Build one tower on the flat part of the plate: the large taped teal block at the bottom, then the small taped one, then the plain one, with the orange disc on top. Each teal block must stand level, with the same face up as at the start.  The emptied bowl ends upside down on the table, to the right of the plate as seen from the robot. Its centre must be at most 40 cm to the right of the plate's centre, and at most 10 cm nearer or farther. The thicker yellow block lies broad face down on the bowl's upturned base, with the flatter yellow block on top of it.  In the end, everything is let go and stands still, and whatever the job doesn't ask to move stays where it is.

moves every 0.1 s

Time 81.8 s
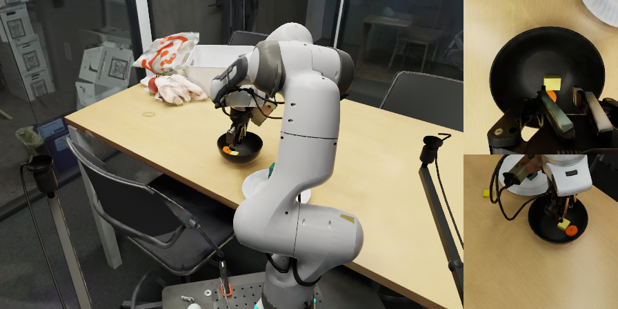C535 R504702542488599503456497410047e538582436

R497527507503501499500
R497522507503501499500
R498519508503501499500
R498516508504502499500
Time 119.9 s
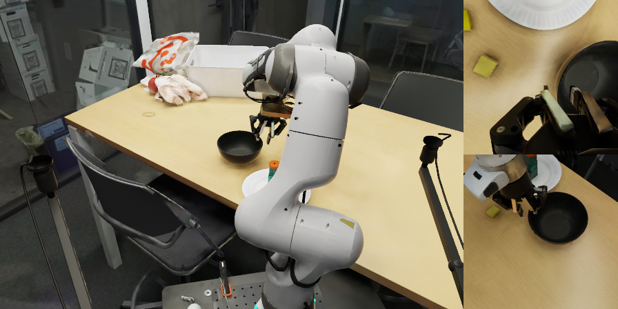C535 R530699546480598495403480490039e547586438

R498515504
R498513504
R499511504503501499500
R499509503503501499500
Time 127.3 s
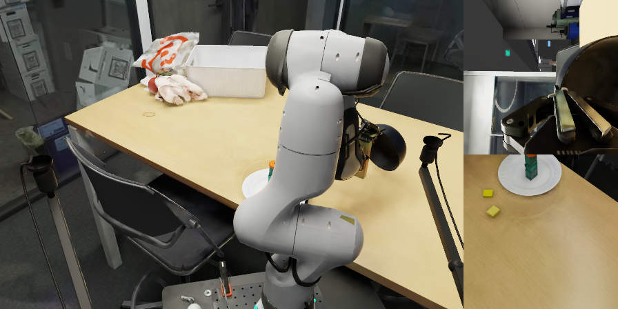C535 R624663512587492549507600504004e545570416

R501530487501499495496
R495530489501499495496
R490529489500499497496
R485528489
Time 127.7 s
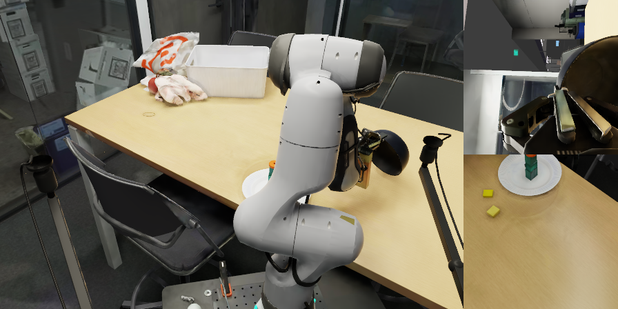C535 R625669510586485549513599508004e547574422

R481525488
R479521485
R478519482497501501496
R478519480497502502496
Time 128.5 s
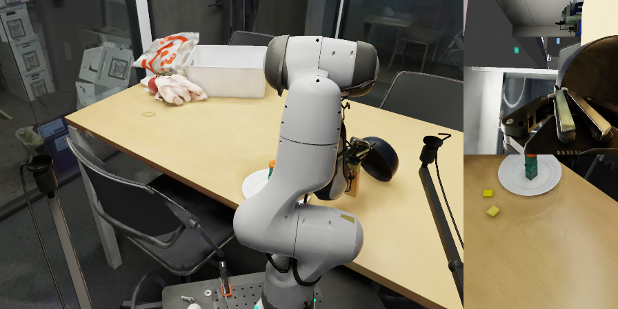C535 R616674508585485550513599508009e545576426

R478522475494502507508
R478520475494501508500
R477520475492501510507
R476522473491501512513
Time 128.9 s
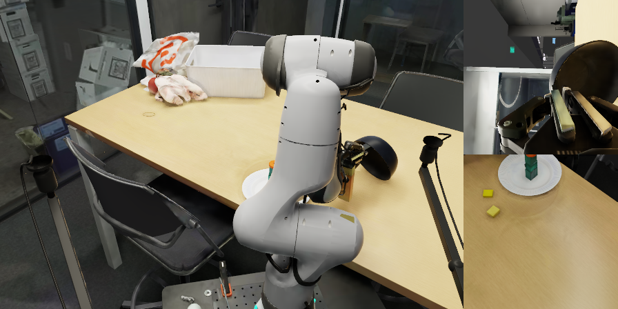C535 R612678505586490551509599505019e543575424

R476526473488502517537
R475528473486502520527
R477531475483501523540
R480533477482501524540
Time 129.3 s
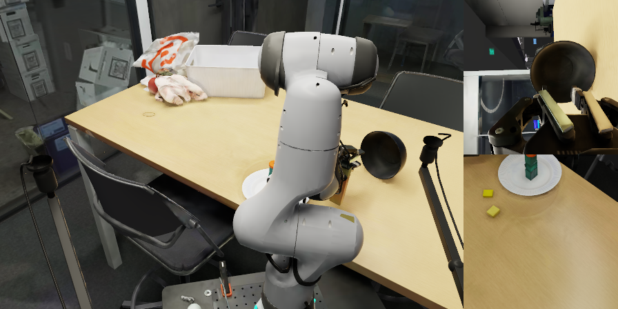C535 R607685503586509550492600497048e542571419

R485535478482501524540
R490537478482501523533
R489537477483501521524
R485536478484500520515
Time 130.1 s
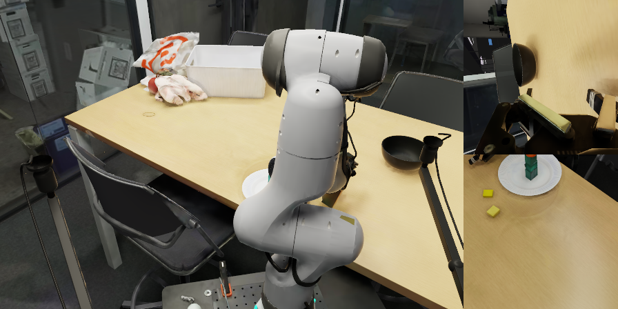C535 R601699498578542545463591479087e542568412

R478510480493500506500
R476509479493499506500
R477507479494499505500
R478506479494499505500
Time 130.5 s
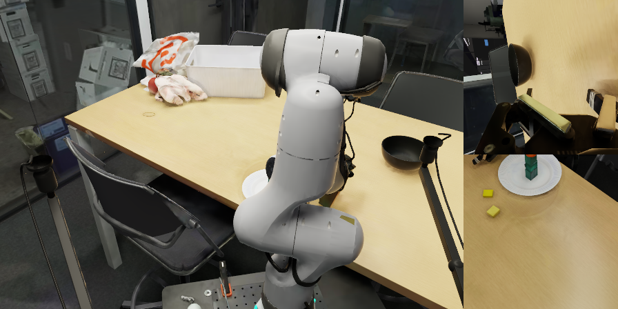C535 R598700496578545545461589479087e542568411

R478505479494499504500
R478505480494499504500
R477505480494499504500
R480505481494499504500
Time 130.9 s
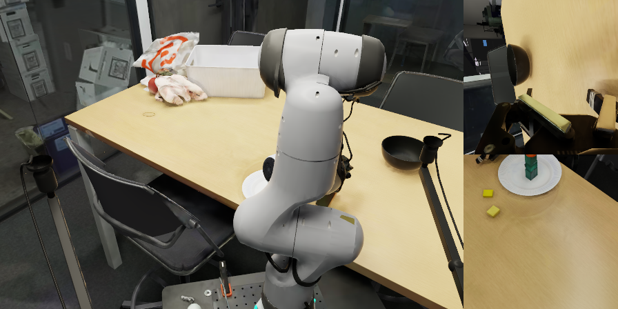C535 R596700495577546544460589478087e541568409

R482505482495499504500
R485505483495499503500
R486506484495499503500
R487506485495499503500
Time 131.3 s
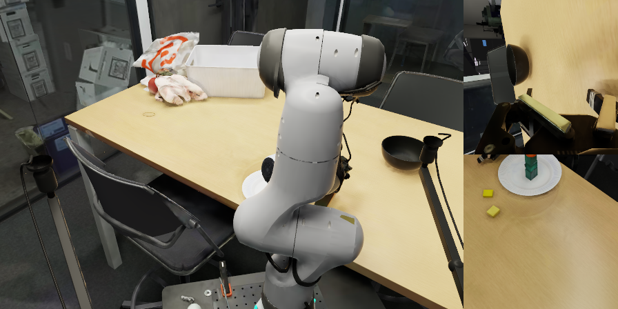C535 R595701494577546544460589478087e541567409

R487506485495499503500
R489504487496499503500
R493501491497499502500
R498499495
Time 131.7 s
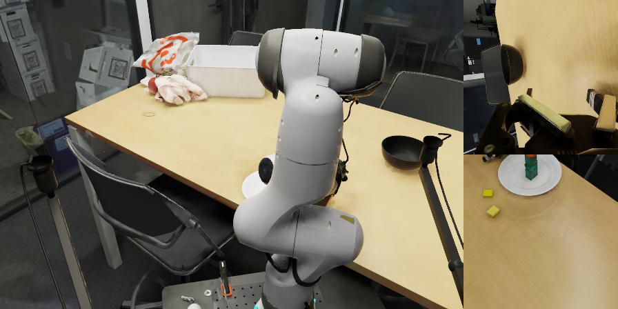C535 R591702491575550543458587474087e540567407

R501499498
R503500500
R503501501
R502502501
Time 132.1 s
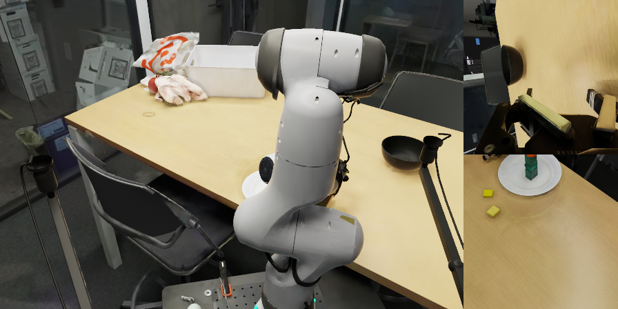C535 R592701490575550543458587474087e540566405

R501502502
R500502502
R500502502
R500502502
R500502502
R500502502
R500502502
R500502502
R500502502
R500502502
R500502502
R500501502
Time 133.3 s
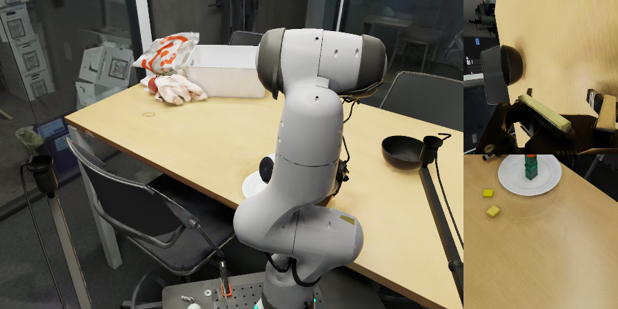C535 R592702490575550543458587473087e540566406

hold
hold
hold
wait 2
R503495501499501503500
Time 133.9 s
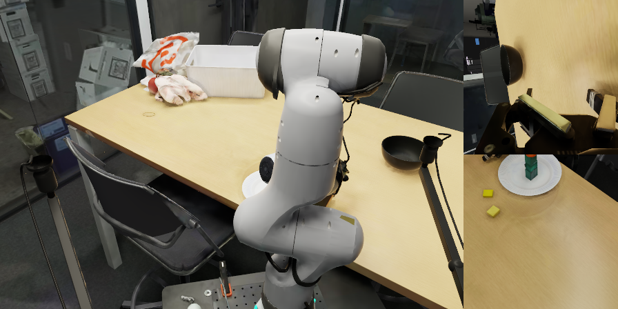C535 R592702491575550543457586473087e540566406

R505490503497502506500
R513479505494505512493
R520467507491507516493
R526461508492509518490
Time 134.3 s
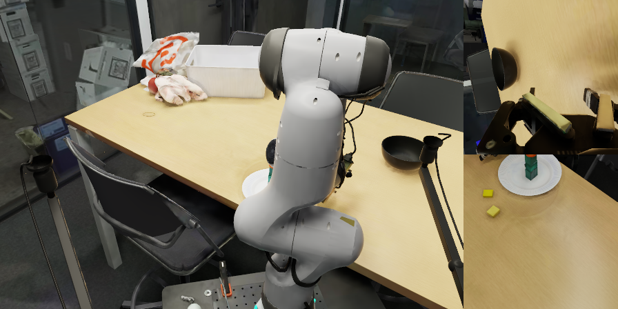C535 R594699493570562535445579471080e541566403

R528460509495511518500
R526469506500514516494
R522479504504517514500
R520488503506519513495
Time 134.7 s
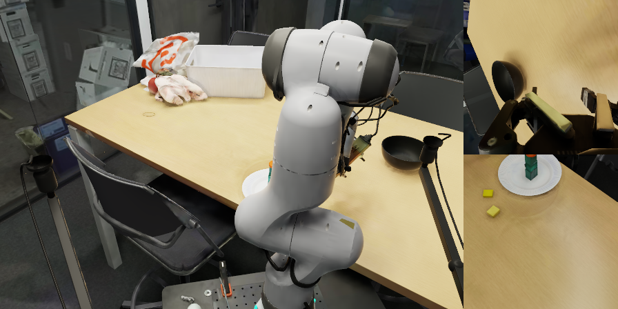C535 R603690496564573525430568481073e542565398

R519493502506521513500
R521495503507522513495
R522498504507522513500
R524500505507522512500
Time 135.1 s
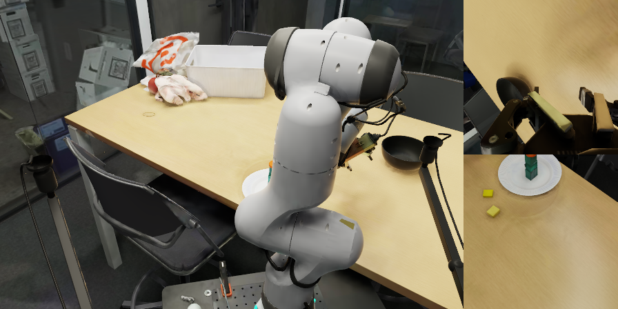C535 R608687497559579517420559505068e543565398

R524502505506522512500
R525502506506522513495
R525502506506522513495
R526501506506522512494
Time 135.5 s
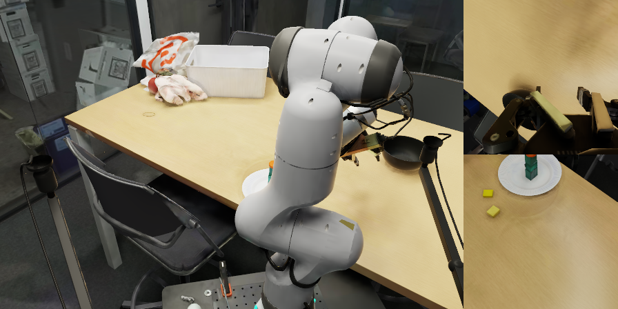C535 R614687499552585511416547529063e545566402

R525501505506522512500
R525501504506522511500
R525501503505522512500
R524501503505523512494
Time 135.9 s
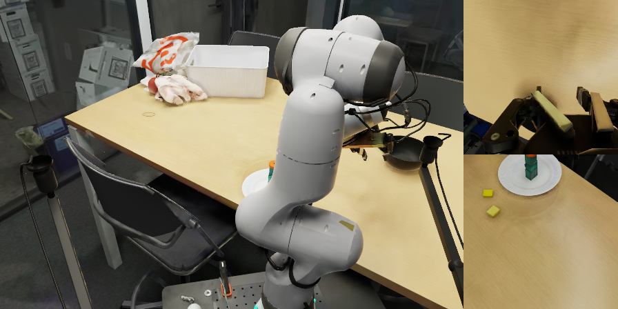C535 R621686501543590509421533551060e548567405

R524501503504523512494
R524501503504523512493
R523501503504522512500
R523501503504522513500
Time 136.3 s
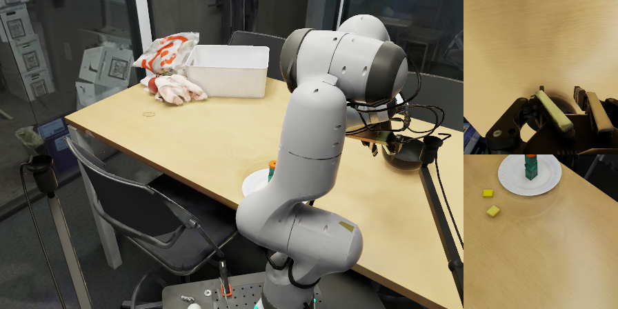C535 R628685503534594508432519571052e551569409

R523501502504522513500
R522501503504522513495
R522501503504522513495
R521502504504523514494
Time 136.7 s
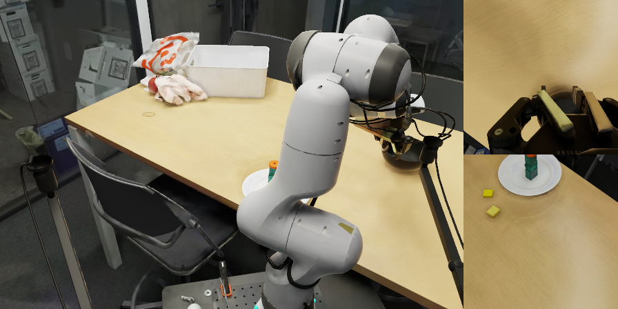C535 R635684504524597509448505585047e554571412

R520502504504523514500
R520504505505524514495
R520504505505524514500
R520506505505524514495
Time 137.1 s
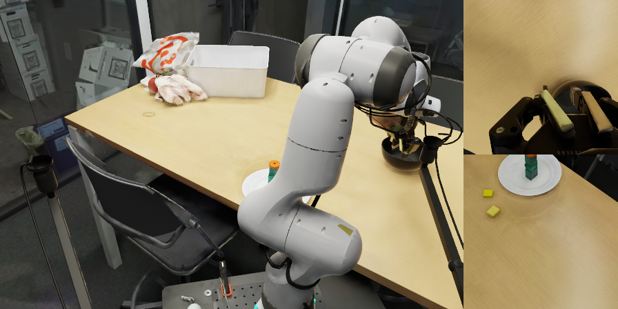C535 R641684506515598512469493595042e559574416

R519507506505524514500
R522510507504520513500
R523512508503516512500
R523513507502512510500
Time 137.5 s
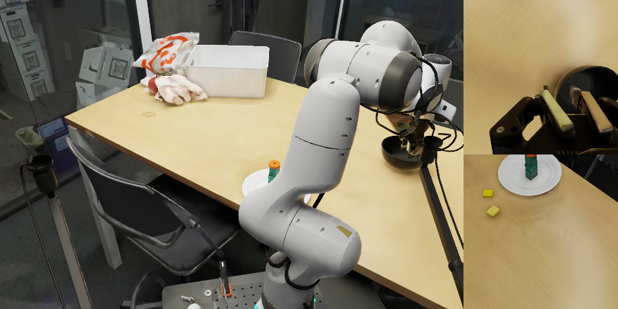C535 R649686507507598517488484598040e564577419

R520513507501509509500
R515512507500507507500
R509509506499505506500
R505507505499504506500
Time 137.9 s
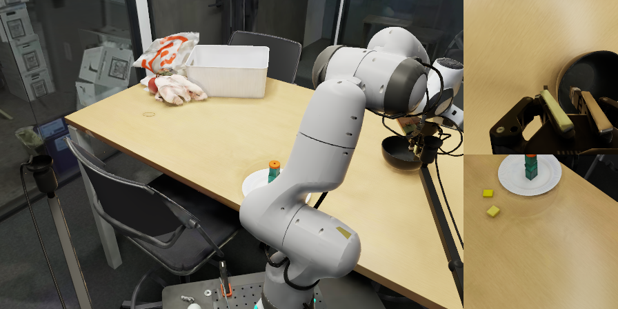C535 R655689509505598518495482598040e568581422

R502506504500504506500
R502506503500504506500
R502507501500504506500
R502507501499504506500
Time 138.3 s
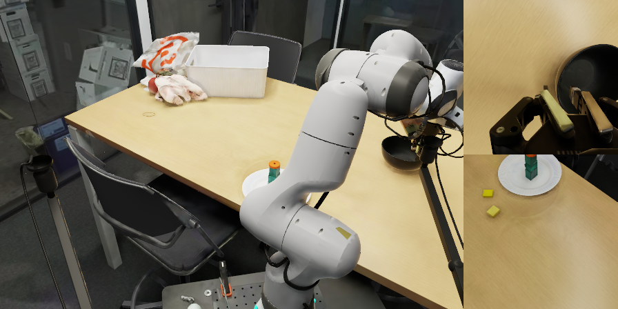C535 R657690510503598520498480598040e570583424

R501507501499503506500
R498505501499502505500
R496503501499502504500
R494502501499501504500
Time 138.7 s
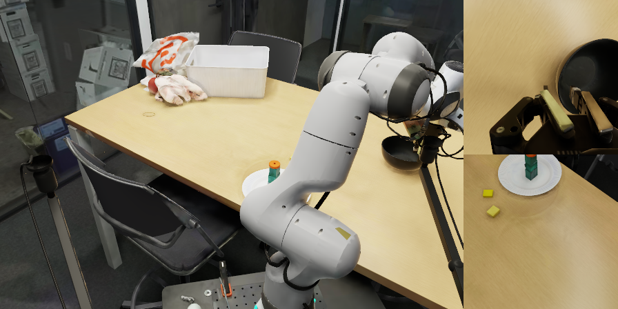C535 R659691510503598520500480598040e572585425

R493502500499501504500
R492502500499501504500
R494502500499501503500
R496501500
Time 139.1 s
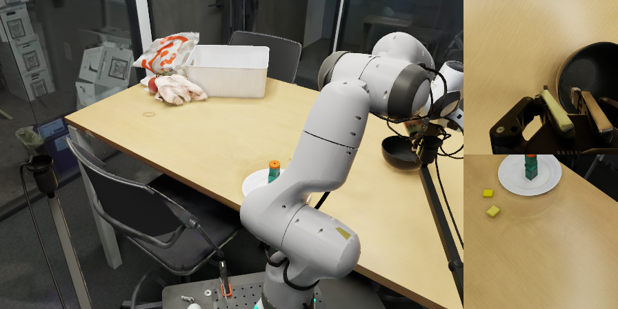C535 R658692510500598519501481598040e572585425

R498501500
hold
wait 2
R503502503
R507504506
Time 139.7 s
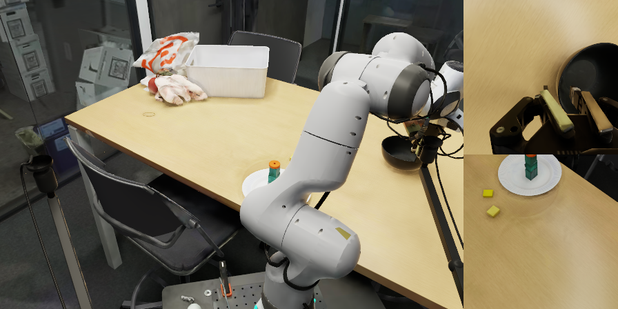C535 R658692510500598519502481598040e572586425

R507510507
R506515507
R504519506
R504519505
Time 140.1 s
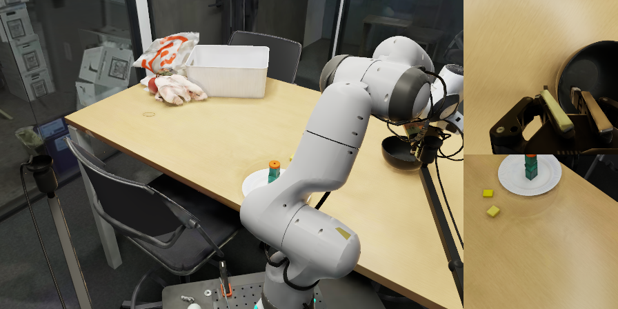C535 R658696512499598518502482598040e574588427

R504514505
R504511505
R505509505
R505507505
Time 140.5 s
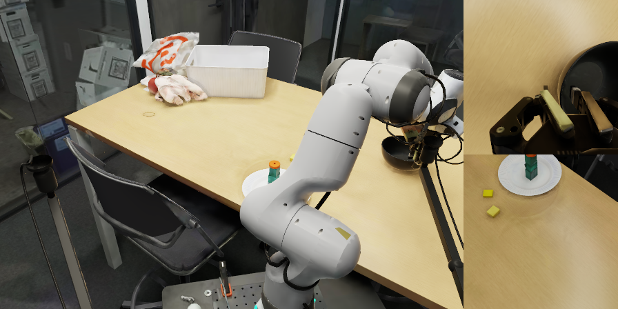C535 R658700512497598517502483599040e575590429

R505507505
R506507505502500498500
R506508505502500498500
R506508505502500497500
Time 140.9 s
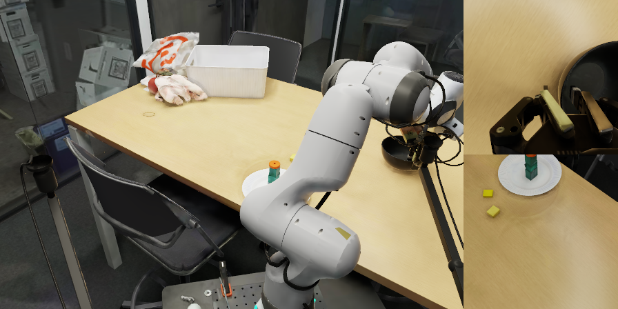C535 R658702512497598517503483599040e575591429

R506506504502500497500
R505504503502499497500
R505502503502499497500
R505500503502499497500
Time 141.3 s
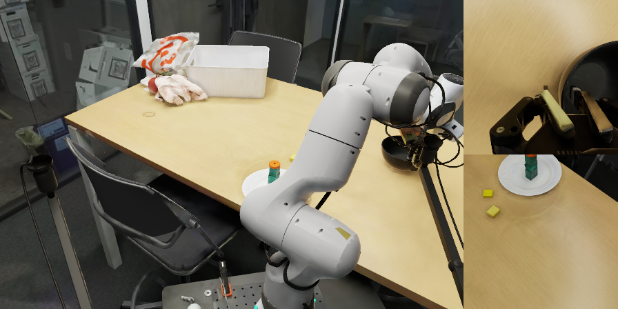C535 R658703513497598517503483599040e576592430

R505500503502499497500
R505500502502499497500
R504501501
R502501500
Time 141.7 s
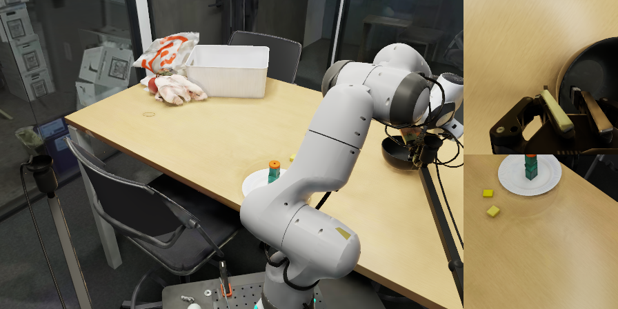C535 R659702514499598519502481598040e576592430

R500502499
R499501498
R499501497
R499500497
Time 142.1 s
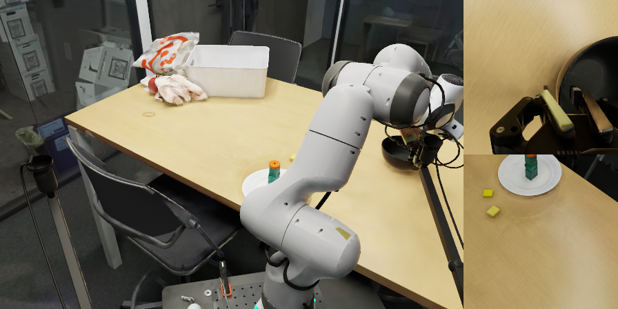C535 R660703514500598519501481598040e576592430

R498499498
R498499499
R498498499
R498498499
R499498499
R499498499
R499498499
R499498499
R499498499
R499498499
hold
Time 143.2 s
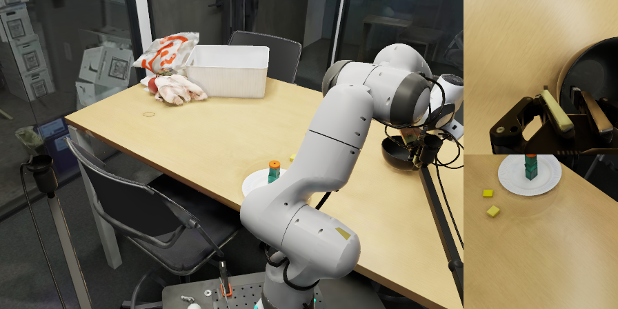C535 R659703514500598519501481598040e576592430

hold
hold
R500500500500501500460
R500500500500501500460
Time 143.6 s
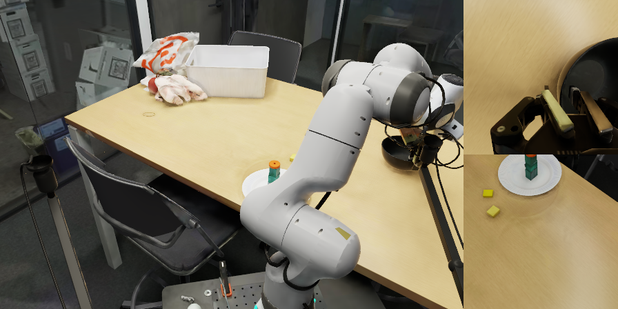C535 R659703513500598519501481598032e576591429

R500500500500501500462
R500500500500501500473
R500500500500500500483
R500500500500500500494
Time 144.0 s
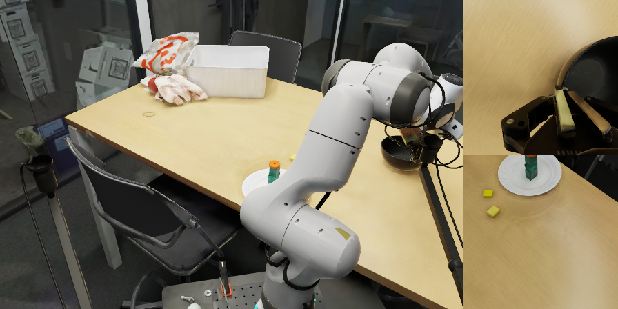C535 R659702513500598519501481598004e576591429

hold
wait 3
R499493500
R499484500
R497474499497498497496
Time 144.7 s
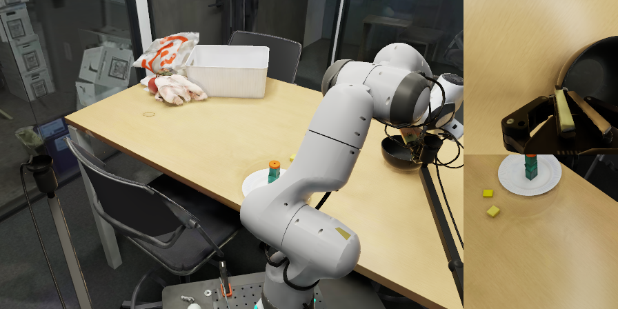C535 R660702514500598520501480598004e575591429

R494465498495495493496
R490463496491491488496
R487465494488489484496
R486470493487488481496
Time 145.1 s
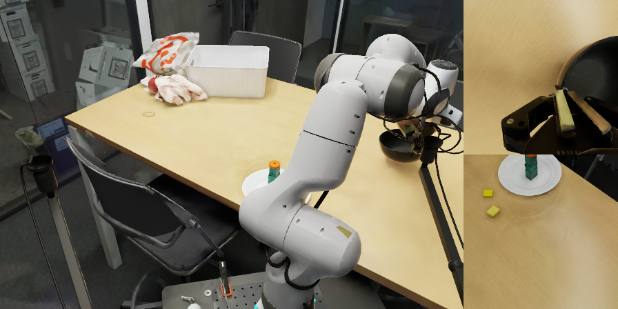C535 R658692514509599513490488599004e570586428

R487473493487487480496
R489475493488487479496
R491475493488486478496
R492474494489486478496
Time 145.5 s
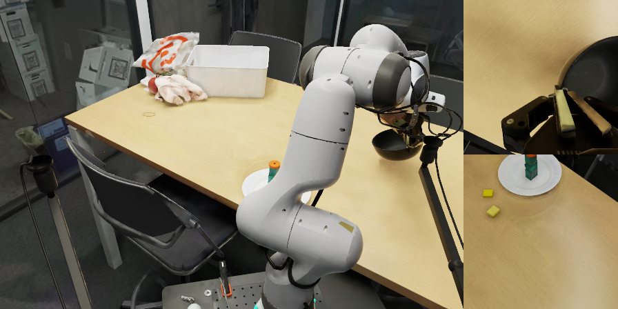C535 R654686513527596503474505597004e562581427

R492473495489486478496
R491472496490486478496
R491471496490486478496
R490471496490486478496
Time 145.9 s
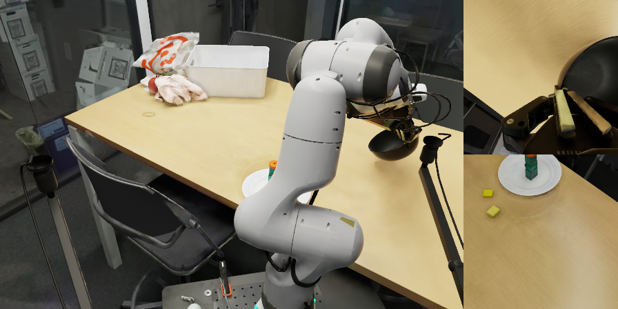C535 R650680512547588497463523590004e555577425

R490471497490486478496
R489472498490486478496
R488472498490486478496
R488474497490486479496
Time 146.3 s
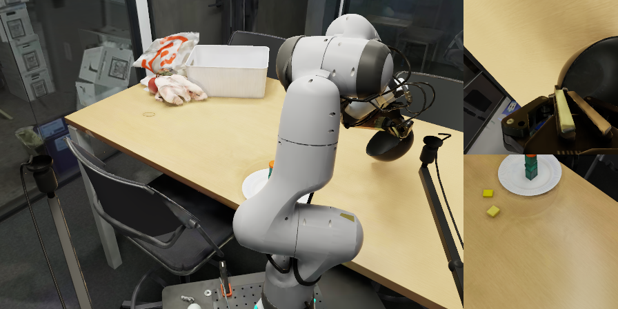C535 R646675511564577496456541580004e550574422

R489474496490486479496
R492475495489486478496
R494476496489486478496
R494477497489486478496
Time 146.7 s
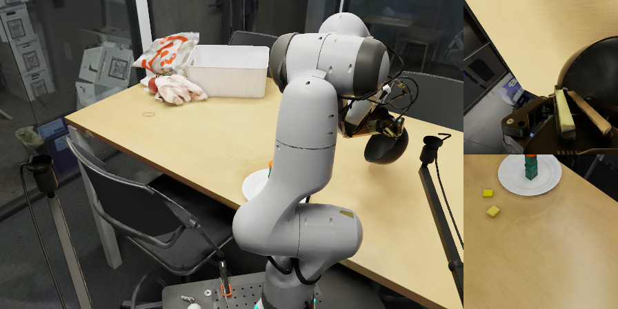C535 R642672511577563500453558567004e546572419

R495477498489486478496
R495478499490486477496
R495477499490486477496
R494478500490485477496
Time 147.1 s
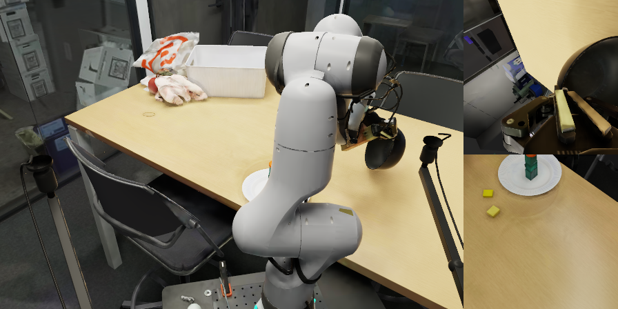C535 R638671510587548506456574551004e544571417

R494478501490485477496
R494478502491485476496
R494479503491485476496
R493479504491485476496
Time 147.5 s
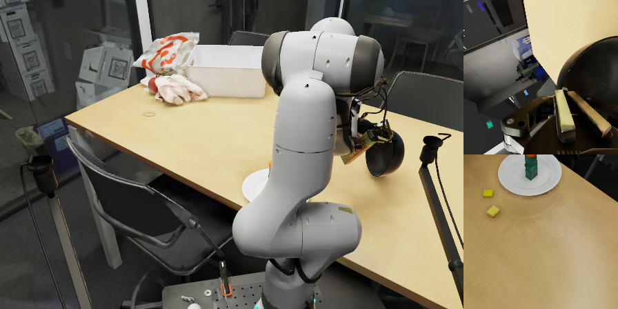C535 R635671509593533516464587534004e543570416

R492479505491484477496
R491479506492484477496
R491478507492483477496
R491479507493483476496
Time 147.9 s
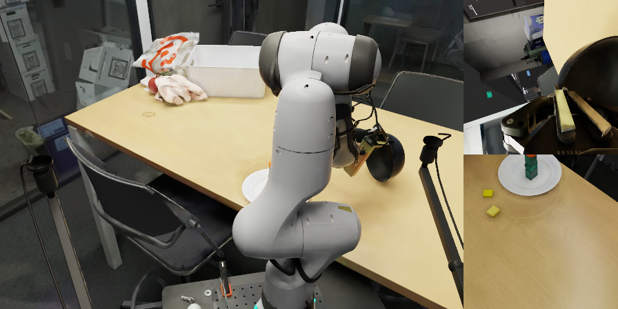C535 R631671508594518528477596517004e542570416

R490479508493483476496
R490481508493483477496
R490483510493483477496
R492485511495486480496
